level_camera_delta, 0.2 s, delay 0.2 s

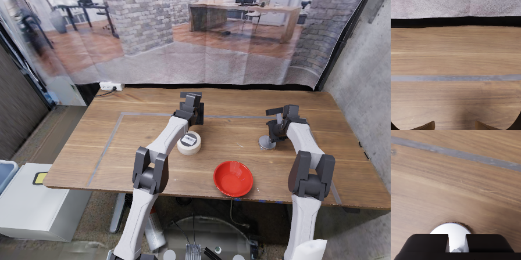R 363 797 618, -14 81 57, 98 1 22, 0. L -19 728 697, 6 59 81, 100 -1 -6, 59. Camera 824, -1 75 66, 100 1 0

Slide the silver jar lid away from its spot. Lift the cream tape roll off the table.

R495505503500501501500 L493539489497502502501
